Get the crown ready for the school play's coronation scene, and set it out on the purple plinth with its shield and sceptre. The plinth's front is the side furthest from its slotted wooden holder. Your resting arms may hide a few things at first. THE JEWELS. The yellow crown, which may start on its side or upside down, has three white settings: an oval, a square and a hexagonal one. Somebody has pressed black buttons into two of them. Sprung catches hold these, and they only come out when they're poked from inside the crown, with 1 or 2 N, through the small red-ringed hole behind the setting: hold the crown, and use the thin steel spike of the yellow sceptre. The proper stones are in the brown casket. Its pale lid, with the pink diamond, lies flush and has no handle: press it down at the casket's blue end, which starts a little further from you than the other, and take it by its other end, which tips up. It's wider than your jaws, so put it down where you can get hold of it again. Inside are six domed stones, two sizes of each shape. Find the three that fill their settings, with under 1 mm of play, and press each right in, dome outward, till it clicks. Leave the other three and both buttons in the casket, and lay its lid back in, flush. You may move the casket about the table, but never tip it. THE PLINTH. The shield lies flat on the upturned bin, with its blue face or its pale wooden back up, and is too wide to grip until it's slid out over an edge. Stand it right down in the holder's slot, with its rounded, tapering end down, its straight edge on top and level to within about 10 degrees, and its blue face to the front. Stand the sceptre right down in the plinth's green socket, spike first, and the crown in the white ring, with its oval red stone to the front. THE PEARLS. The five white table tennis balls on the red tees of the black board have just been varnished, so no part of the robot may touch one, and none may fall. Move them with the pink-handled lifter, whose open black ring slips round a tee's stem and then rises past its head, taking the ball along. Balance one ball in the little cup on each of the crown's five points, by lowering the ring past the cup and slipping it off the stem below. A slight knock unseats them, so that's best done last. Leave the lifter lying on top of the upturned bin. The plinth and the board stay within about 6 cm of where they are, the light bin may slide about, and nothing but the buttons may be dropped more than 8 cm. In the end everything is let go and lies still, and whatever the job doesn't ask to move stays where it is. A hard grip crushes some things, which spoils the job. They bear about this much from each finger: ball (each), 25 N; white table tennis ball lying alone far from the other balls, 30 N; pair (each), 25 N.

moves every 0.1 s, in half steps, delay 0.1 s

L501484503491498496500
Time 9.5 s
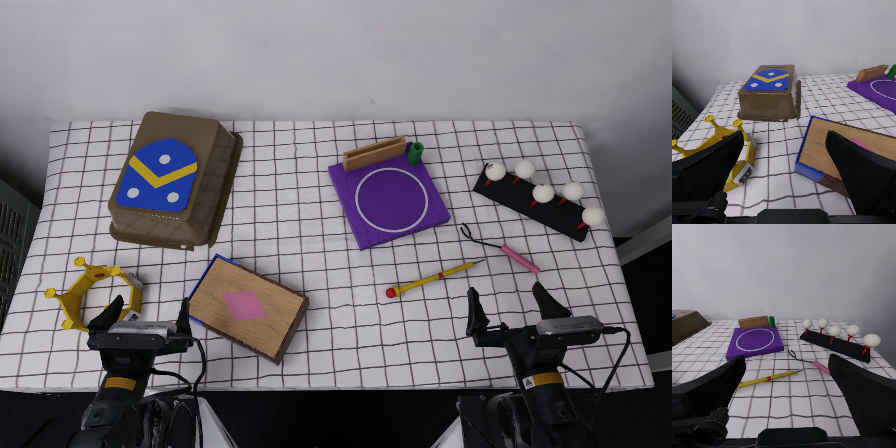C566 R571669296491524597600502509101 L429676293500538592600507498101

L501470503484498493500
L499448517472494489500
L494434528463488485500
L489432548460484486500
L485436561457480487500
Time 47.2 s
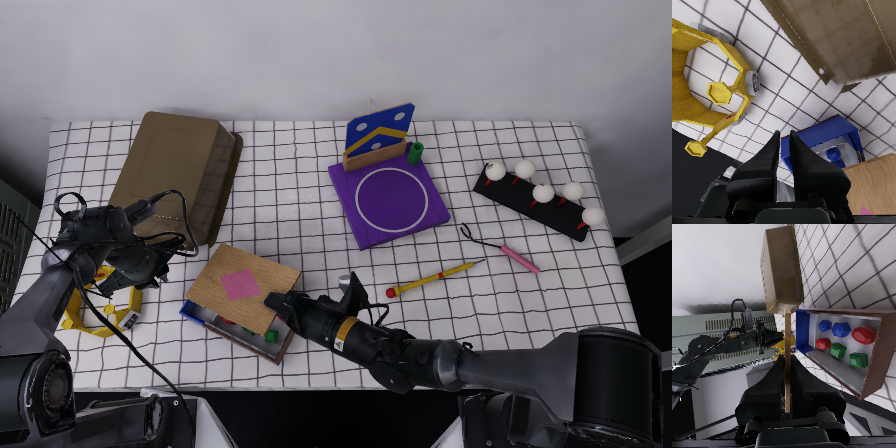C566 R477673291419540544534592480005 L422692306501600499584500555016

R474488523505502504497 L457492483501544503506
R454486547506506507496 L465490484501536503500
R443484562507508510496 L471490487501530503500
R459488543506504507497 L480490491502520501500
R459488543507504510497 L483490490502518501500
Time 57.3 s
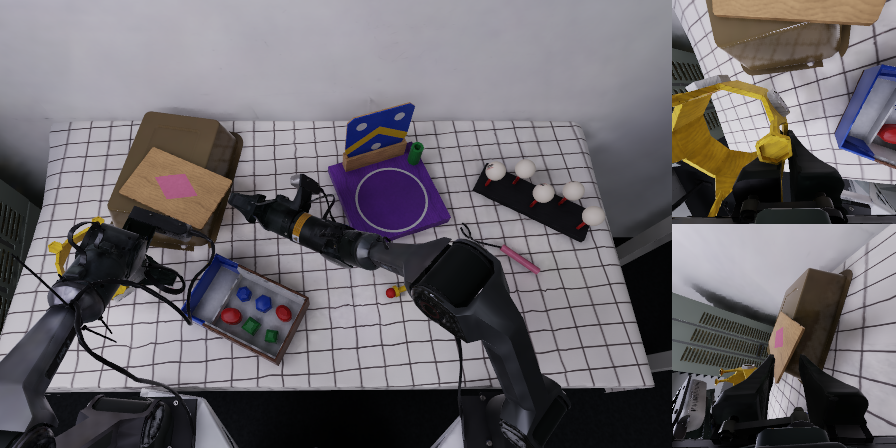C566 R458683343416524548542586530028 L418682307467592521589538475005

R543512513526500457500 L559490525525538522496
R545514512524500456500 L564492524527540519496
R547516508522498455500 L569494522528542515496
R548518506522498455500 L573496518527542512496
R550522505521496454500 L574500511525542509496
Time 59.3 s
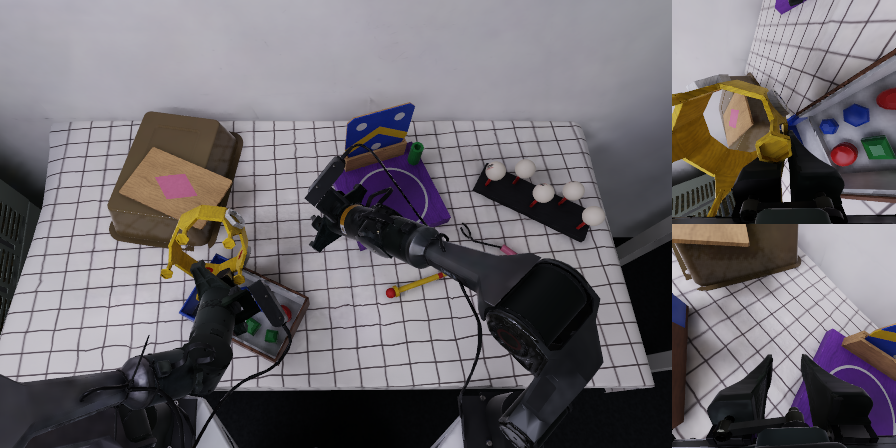C566 R500692339465580548554476580033 L456685306491567573541570441005

R571528464496476456500
R572528462493476457500
R574528463491472456500
R573526460488472457500
R573526456488472459500
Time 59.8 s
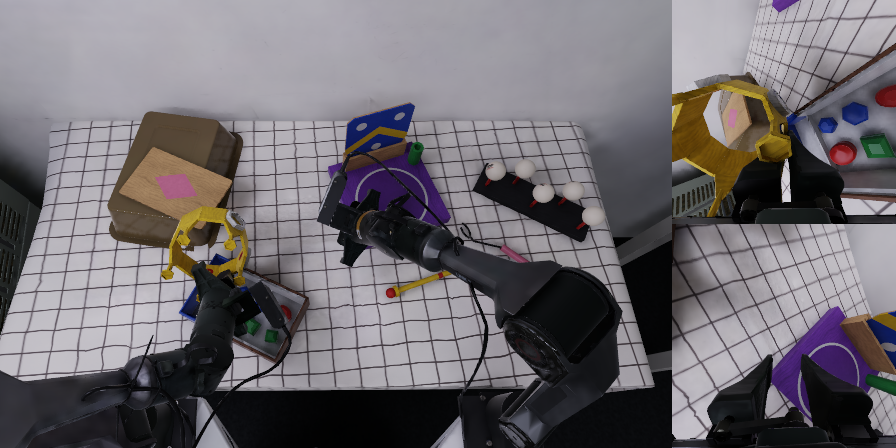C566 R512695333479589541530466589033 L456686306490567573540570441005

R572526452485474460500
R571526451482472461500
R571524449481472460500
R572522447480472462500
R574522443477472463500
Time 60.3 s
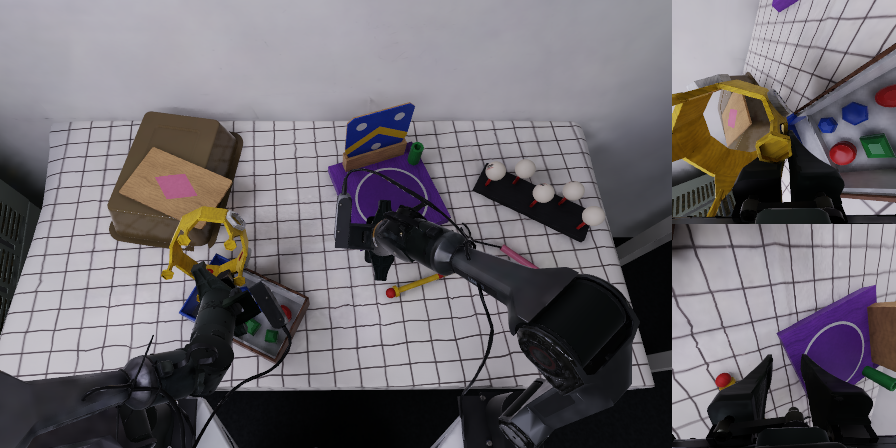C566 R525698324496595530501470595033 L456686306490567573540570441005

R572520443476472465500
R569520444475472469500
R550516457479482478500
R544514461480484480500
R539512463483488484500
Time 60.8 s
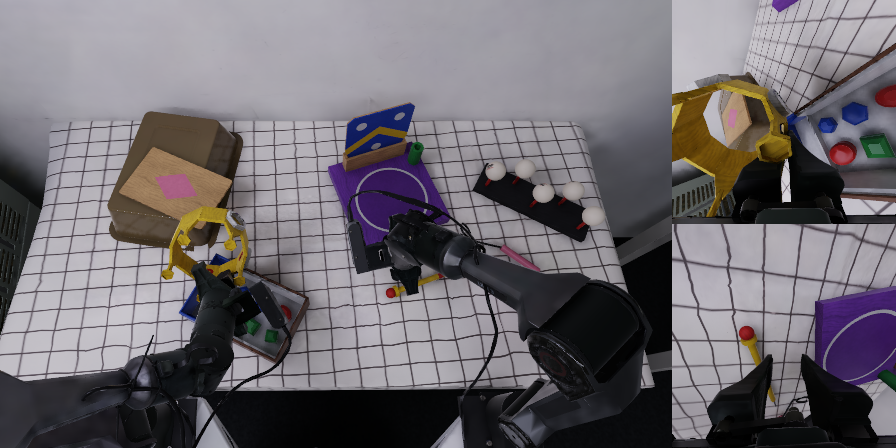C566 R536699316510598518476484596033 L456686306490567573540570441005

R539510463483488484500
R536510464482490485500
R528510471485494489500
R525510474489496491500
R524510476489498491500
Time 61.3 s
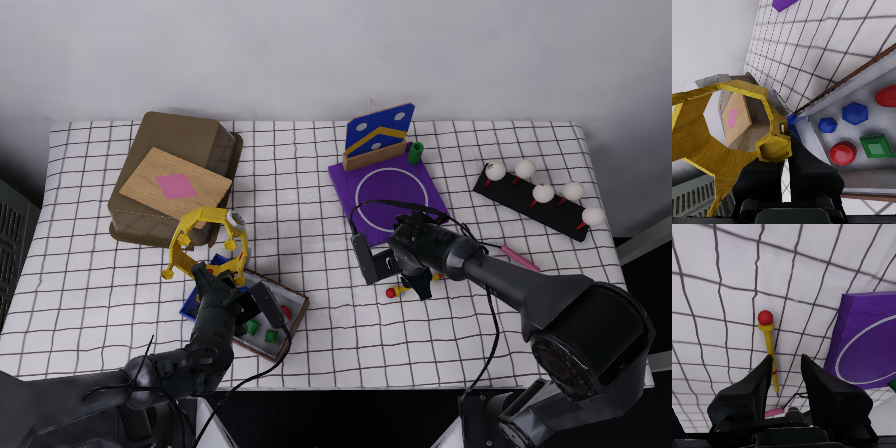C566 R540700312515598513468492594033 L456686306490567573540570441005

R525508474489496491500
R525508474487496490500
R525508474489496491500
R521508479490500493500
R516508483494502495500
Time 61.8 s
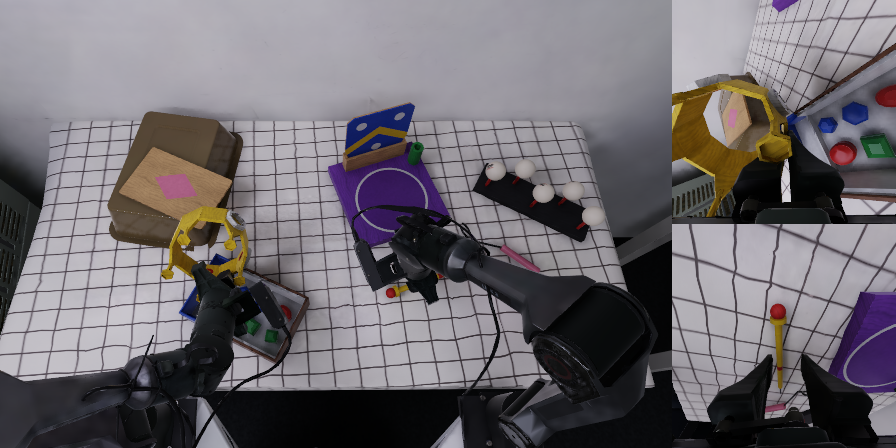C566 R542700310518598510464497593033 L456686306490567573540570441005

R513508486494504495500
R510508487495504498500
R510508487495504498500
R510508487495504498500
R509506489
R506506492
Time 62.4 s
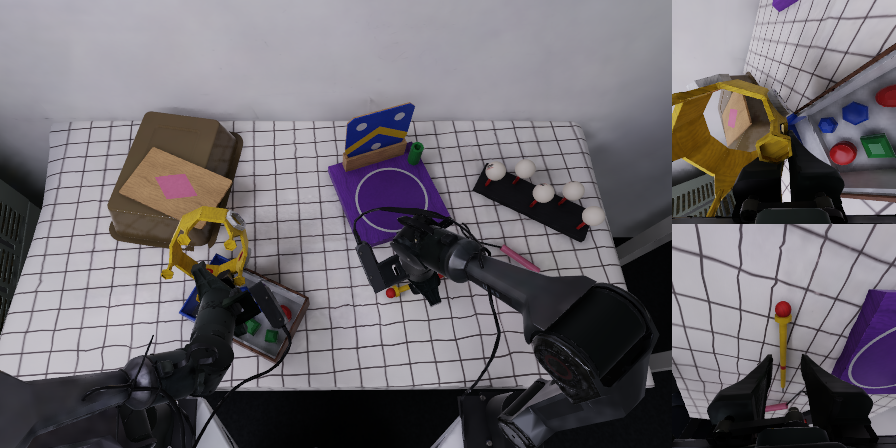C566 R544700309519598508464499593033 L456686306490567573540570441005

R504504495
hold
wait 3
R504520502
R507538503
R508550506503500499500
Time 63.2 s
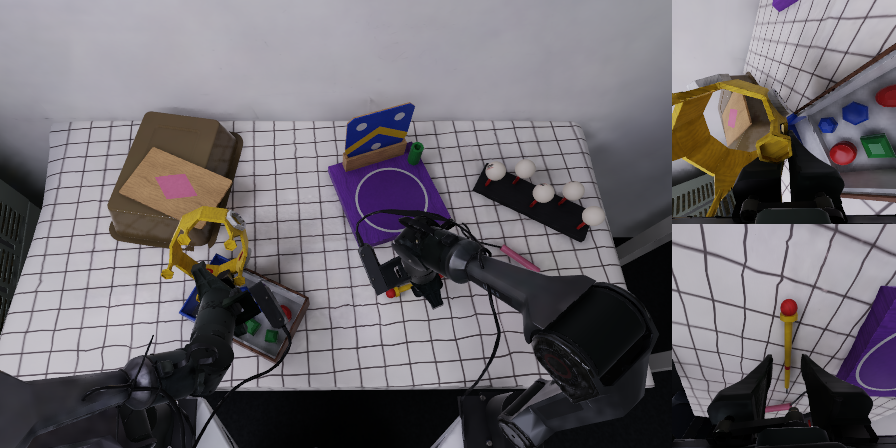C566 R545704307521598505466502594033 L456686306490567573540570441005

R506552511
R505544513
R504538515
R501524512
R500512511
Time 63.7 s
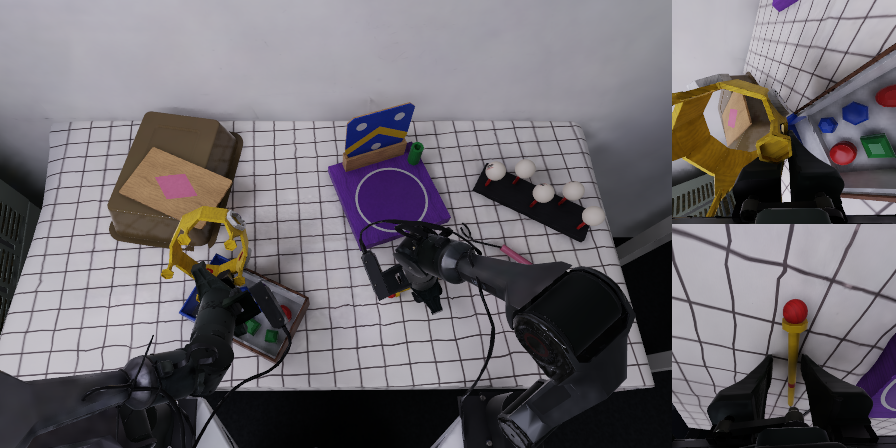C566 R547711308521598506466502594033 L456686306490567573540570441005

R499504508
R499504508
R499504508504500500468
R499504508504500500468
R500504504503500499483
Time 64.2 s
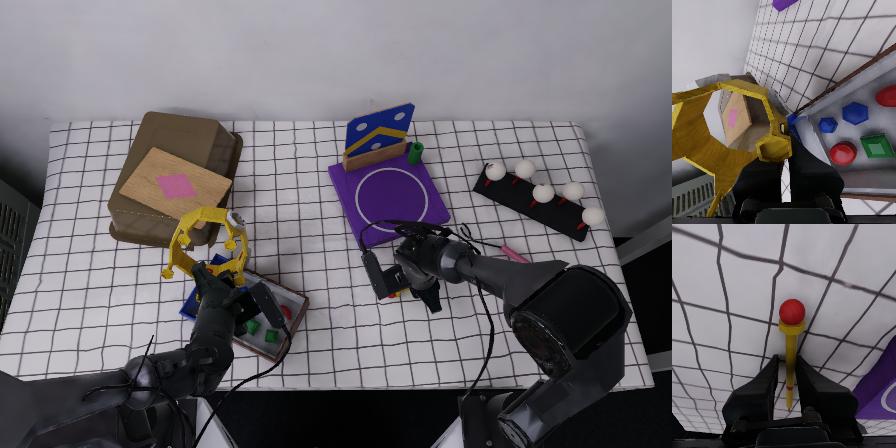C566 R547711309521598507467500594010 L456686306490567573540570441005

R499504502500498500491
R500504500500498500491
R500502500500498500491
R500488500
R500472500
R500454500
R497438501
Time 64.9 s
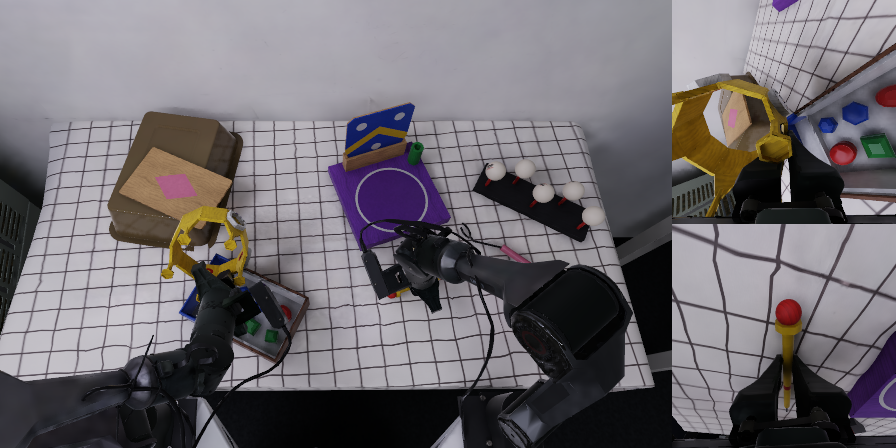C566 R547709309522597508465500594010 L456686306490567573540570441005

R495432502
R493432501
R494450499
R494466499
R493478501
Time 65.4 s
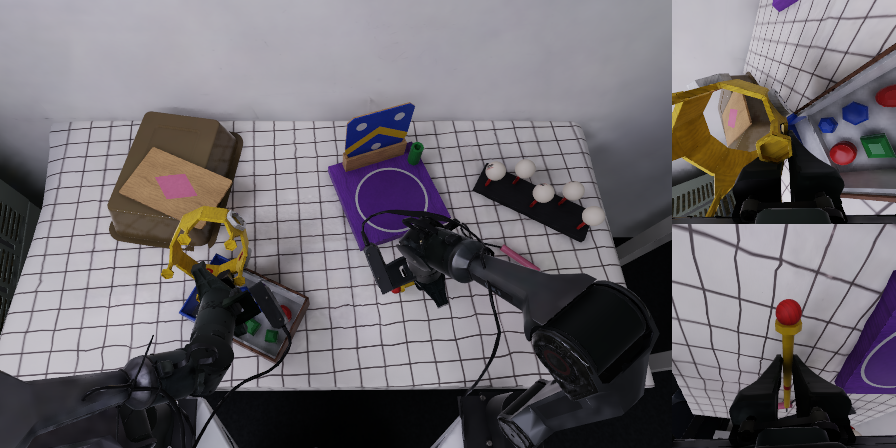C566 R548702309522597508465500594010 L456686306490567573540570441005

R491480500
R490480502
R490480502
R493486501
R497492501
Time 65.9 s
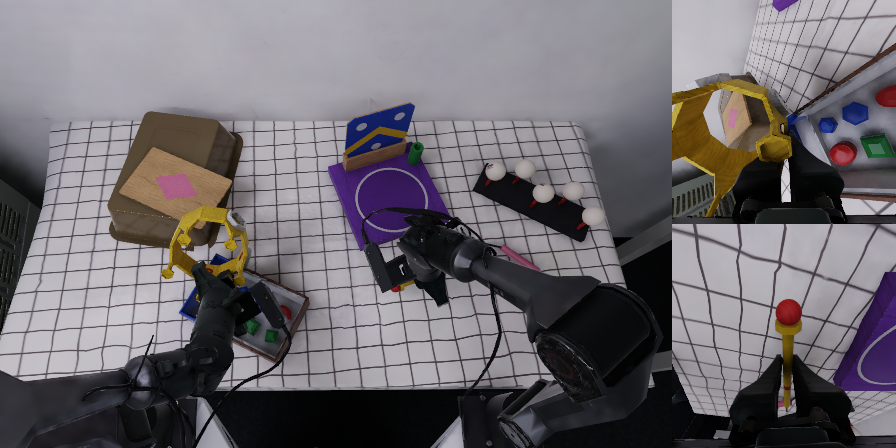C566 R547700310521597508466500594010 L456686306490567573540570441005

R498496499
hold
hold
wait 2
R488496508502508505491 L502500501501500498496
R474494514502514510491 L504500500
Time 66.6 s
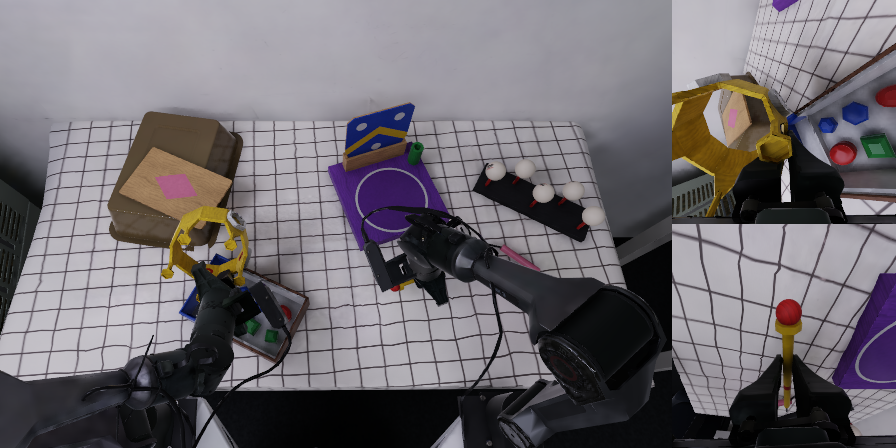C566 R546699310520598508466499594010 L456686306490567573540570441005

R451488526505526518491 L504500500
R438486531505534522491
R430486534505540524491
R426486537504540526491
R451494522501528518491
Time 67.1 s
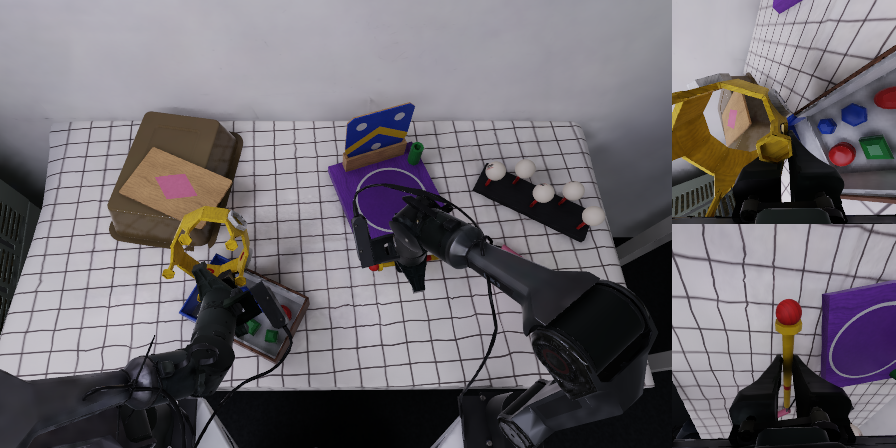C566 R534695317507599511488490599010 L456686306491567574541570441005

R448494523499528517491
R441492528499532522491
R452496524499526517491
R446492526498528519491
R439490532499530522491
